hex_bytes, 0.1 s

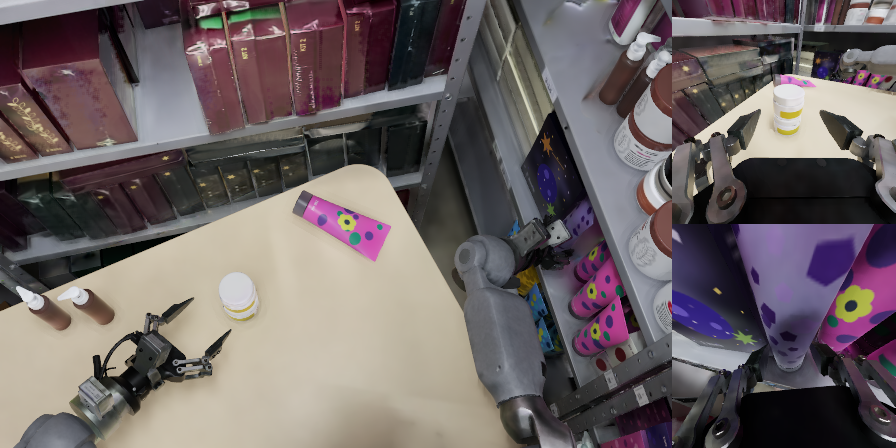R 461 1281 518, 69 61 39, 50 0 -87, 59. L -208 1081 301, 61 29 74, 77 0 -64, 84. Camera 1181, 0 92 40, 100 0 0

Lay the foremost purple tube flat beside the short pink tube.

8008008008008008005F78008008008008008000B4
